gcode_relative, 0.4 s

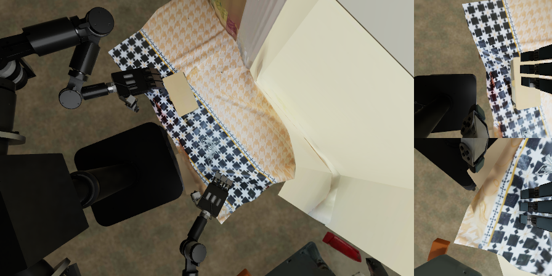R 430 -242 48, -34 -23 -91, -94 7 33, 114, tips -112 -42 144, -159 -170 126, -135 -193 127, -108 -212 122. L 323 285 162, -37 -9 -92, 71 62 -34, 114, tips -113 42 144, -161 173 125, -135 195 125, -108 213 118. Camera 519 -35 1200, 2 4 -100, 93 -37 0

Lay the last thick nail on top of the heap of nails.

T1 G91 G1 X8.0 Y-19.2 Z-0.3 A0.2 B0.0 C-0.5 S114.0
T1 M100 (middle) -0.3 -0.3 -0.9
